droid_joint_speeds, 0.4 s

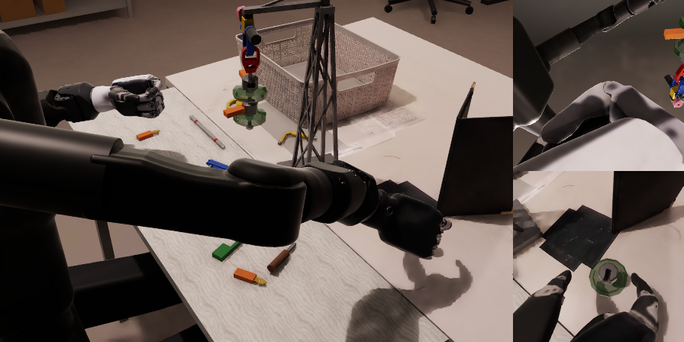R joints -70 -45 92 28 93 22 -47, 624 -278 73, 55 50 -67, 62 -78 -7, 72, tips 6 78 173, 7 166 178, -12 101 122, -23 102 121, -37 101 123. L joints -1 43 -15 -23 -42 -5 -14, 309 159 191, -17 -87 46, 98 -11 16, 22, tips 29 111 162, 31 158 167, 30 111 106, 50 114 101, 65 118 97. Camera 47 -779 683, 39 72 -58, 88 -48 -1

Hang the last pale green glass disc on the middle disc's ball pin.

[-0.09, 0.10, 0.34, 0.10, 0.23, -0.11, -0.14, 0.14, 0.000, 0.000, 0.000, 0.000, 0.000, 0.000, 0.000, 0.000, 0.000, 0.000, 0.000, 0.000, 0.000, 0.000, 0.000, 0.01, -0.03, 0.03, 0.00, 0.01, 0.02, -0.02, 0.69, 0.000, 0.000, 0.000, 0.000, 0.000, 0.000, 0.000, 0.000, 0.000, 0.000, 0.000, 0.000, 0.000, 0.000, 0.000]
